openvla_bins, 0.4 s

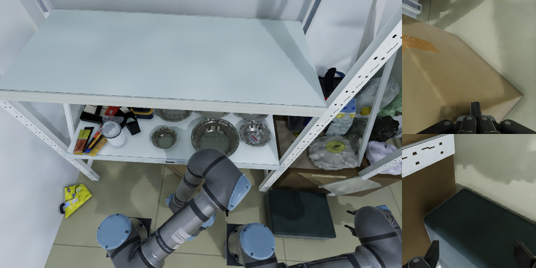R 848 493 1262, -55 -14 83, -6 99 13, 87. L 81 333 1239, 19 -11 98, 4 99 10, 1. Camera 1029, 2 -52 -85

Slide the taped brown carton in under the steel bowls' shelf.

128 128 128 128 128 128 255 131 127 129 129 130 129 1
